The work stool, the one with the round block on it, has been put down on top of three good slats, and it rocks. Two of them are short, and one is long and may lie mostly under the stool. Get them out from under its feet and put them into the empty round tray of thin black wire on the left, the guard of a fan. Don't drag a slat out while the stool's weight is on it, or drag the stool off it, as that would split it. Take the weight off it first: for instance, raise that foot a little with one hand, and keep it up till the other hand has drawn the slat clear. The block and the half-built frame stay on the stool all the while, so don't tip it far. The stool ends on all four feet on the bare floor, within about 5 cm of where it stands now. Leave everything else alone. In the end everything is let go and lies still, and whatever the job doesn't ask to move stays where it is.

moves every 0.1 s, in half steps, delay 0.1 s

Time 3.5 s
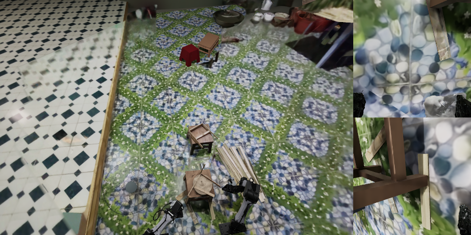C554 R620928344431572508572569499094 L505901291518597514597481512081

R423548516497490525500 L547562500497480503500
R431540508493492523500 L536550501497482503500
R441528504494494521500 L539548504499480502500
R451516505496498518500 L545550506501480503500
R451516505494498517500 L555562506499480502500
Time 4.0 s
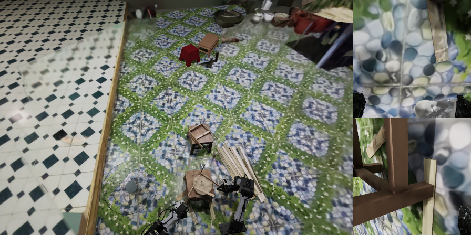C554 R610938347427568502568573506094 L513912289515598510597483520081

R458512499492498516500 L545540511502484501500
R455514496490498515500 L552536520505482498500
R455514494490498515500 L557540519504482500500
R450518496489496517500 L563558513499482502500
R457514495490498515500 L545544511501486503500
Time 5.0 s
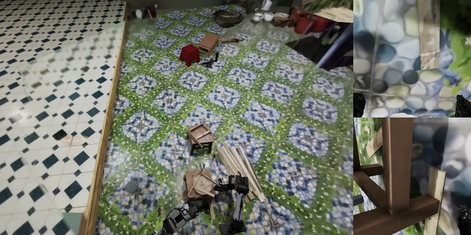C554 R601945348424565496565576509094 L532934288512599506594487533081

R466508487489500513500 L544550504498486506500
R465510485487500512500 L553566501497484507500
R466506483487500512500 L534552496497488507500
R466506483487500512500 L529554496497488507500
R467504485488500510500 L526558499496488509500
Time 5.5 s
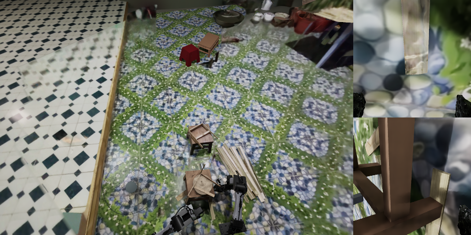C554 R598948348424565494564576510094 L542944289512599504592487538081

R469506486488500510500 L532568499496488509500
R470504484488500510500 L522560493496490511500
R474504484488500510500 L505552491496492511500
R477502483488500510500 L496546492496494511500
R478502483489502511500 L488544493495494513500
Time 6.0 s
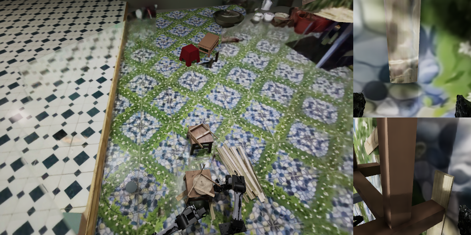C554 R595949348424565492564576510094 L549954289511599503590489542081

R477500483489502511500 L486540493495496513500
R477500483488502510500 L486534493498498512500
R475500480487500512500 L486530493498498512500
R476500478487500512500 L485530490498498512500
R478500479487500512500 L485532490498498512500
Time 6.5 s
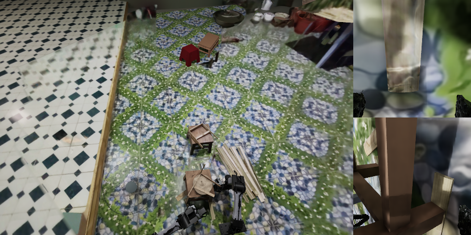C554 R595950348425565492565576510094 L549960289509600502590491543081

R478498479487502512500 L485532490497498514500
R478496479487502512500 L484526492498498512500
R482496480488500510500 L484518492498498512500
R487496484489500507500 L480512490498498512500
R493494489492500504500 L480512490498498512500
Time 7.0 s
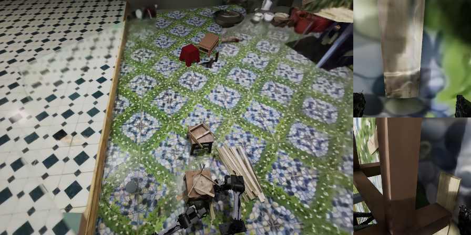C554 R593950347422562491562578508094 L550962289508600502590492543081

R498496493 L480512490498498512500
R500498494 L480512490498498512500
L480512490498498512500
L479508492498498510500
L484504496500500506500
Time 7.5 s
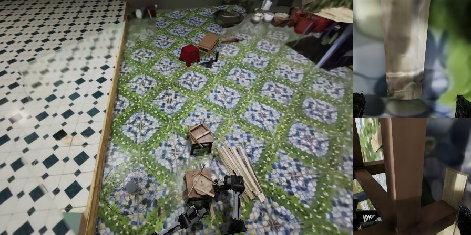C554 R592950346421561489560580506094 L549963288506600501590495544081

L492502499
L496500500
hold
hold
hold
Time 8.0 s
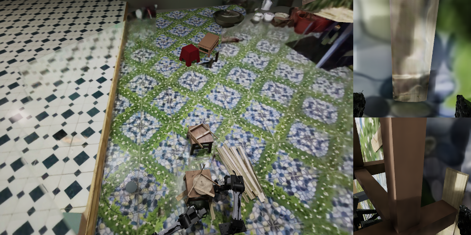C554 R592950346421561489560580506094 L548964288504600501590496544081

R490508498498498499500 L498510499499500502500
R478518496496496499500 L500518500
R463528495496494499500 L502532501497502503500
R457536495497492497500 L507538505
R461534500499494497500 L511534506499504502500
R468530511503496497500 L509530505
R479524516505498498500 L509524505
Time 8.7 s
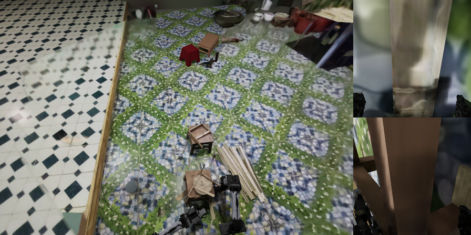C554 R585954342422560481561579504094 L547970288501600500590499544081

R484520513505498498500 L507520505
R492516516506500500500 L507518505
R498512516509500499500 L509514505
R500510517509500499481 L511514506
R499508515508500501481 L512512507
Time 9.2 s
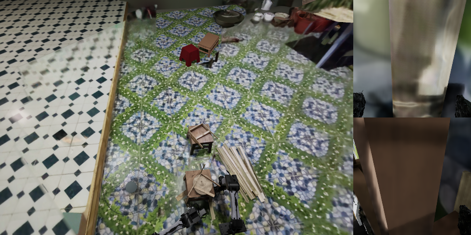C554 R583956342423561480561579503090 L546974288499600499590501544081

R499508515508500501475 L514512507
R499508515508500501484 L516512508
R500506513506500500460 L515508510
R498504510504500500460 L514508507
R500502506503500499460 L512506507
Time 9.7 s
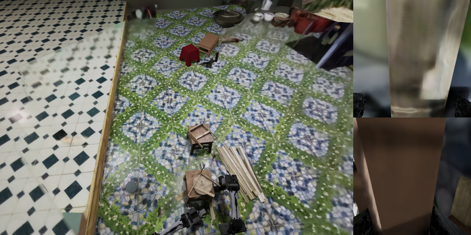C554 R583956343423561481561579505040 L547976288499600499590501544081

R499500504502500501466 L512506507
R499500504502500501466 L512506507
R499500504502500501466 L512506507
R495490507499502502490 L511506506
R493480508496504505490 L511506506
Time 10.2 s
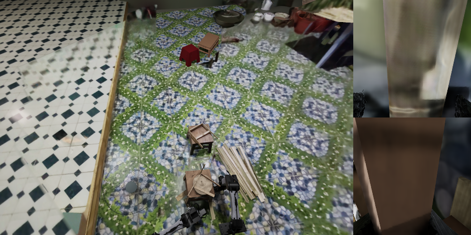C554 R583956343423561481561579505035 L547976288499600499590501544080

R489468511491506507490 L507506505
R487458512488508510490 L506506502
R484454513487508512490 L504506501
R484448513484510513490 L502506501
R482442515484512515490 L502506501
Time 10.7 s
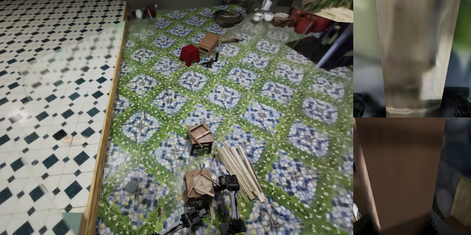C554 R583956343423561480562579505035 L547976288500600500590500543080

R482438515483514517490 L502506501
R481434516483514517490 L502506501
R479430516480516518490 L502506501
R478424518478516519490 L502506501
R478422518478516519490 L502506501
R478424518478516519490 L502506501
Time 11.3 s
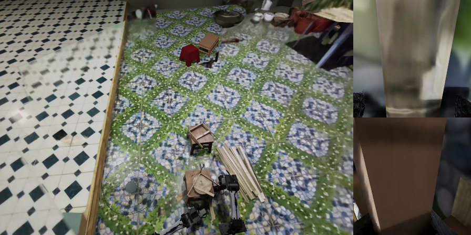C554 R582956344424561479562578504035 L547976288500600500590500543080

R478426518480518520490 L502506501
R479426516480518520490 L502506501
R479426516482518521490 L502506501
R479426516482518521490 L502506501
R479428516480518520490 L502506501
R480430514482518521490 L502506501
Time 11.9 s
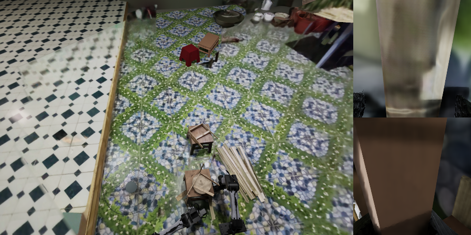C554 R582955344424562478563578504035 L547976288500600500590500543080

R479434511483516523490 L502506501
R481438510486516525490 L502506501
R481440510486514525490 L502506501
R481440510486514525490 L502506501
R481446510489514524490 L502506501
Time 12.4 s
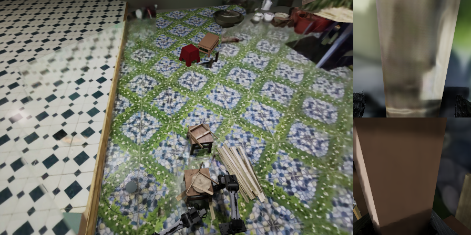C554 R581954344425562477564577500035 L547976288500600500590500543080

R481452510493512523490 L502506501
R483462511499508525490 L502506501
R484470509504506525490 L502506501
R484476509506504524490 L502506501
R484476509508504524490 L502506501
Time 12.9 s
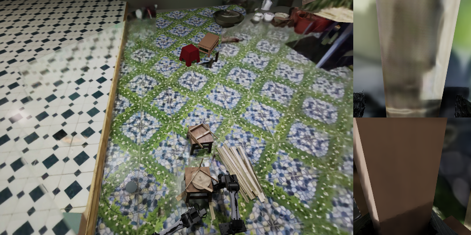C554 R581950344424561476564577492035 L547976288500600500590500543080

R484476509508504524490 L502506501
R482476508506504524490 L502506501
R480476507506502524490 L502506501
R476476508506504524490 L502506501
R475476510506502524490 L502506501
